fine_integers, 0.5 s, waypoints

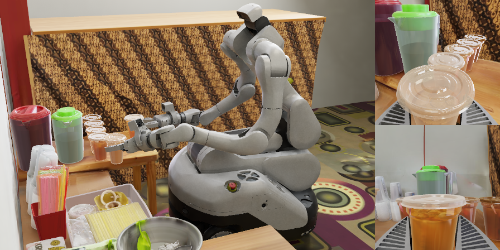R 430 -364 168, 96 26 6, 26 -96 0, 70. L 565 -93 174, 53 -76 -37, -82 -57 0, 80. Base. Camera 725 1669 908, -25 -91 -34, -96 27 0
43014,-36410,16825,-20153,-2661,-21318,6998,56467,-9312,17399,19912,-10391,13484,7982,0,0,0

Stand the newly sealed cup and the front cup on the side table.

41550,-38891,16800,-20160,-2684,-21356,6784,51274,-13831,17586,19364,-10956,13102,7657,-6,-7,-3
